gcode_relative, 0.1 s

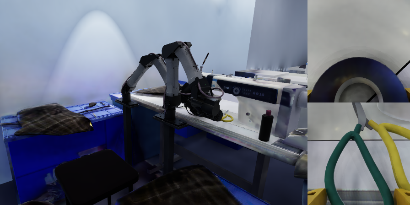R 132 -422 58, 83 1 -56, 1 -100 -1, 59. L 242 -277 14, 64 -51 -58, -62 -78 0, 74. Camera -728 -972 410, 61 74 -28, 77 -63 1

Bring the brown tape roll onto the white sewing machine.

T1 G91 G1 X0.0 Y0.0 Z0.0 A0.0 B0.0 C0.0 S36.4
T2 G91 G1 X-0.5 Y-0.6 Z-1.0 A-0.2 B0.3 C-0.3 S61.3
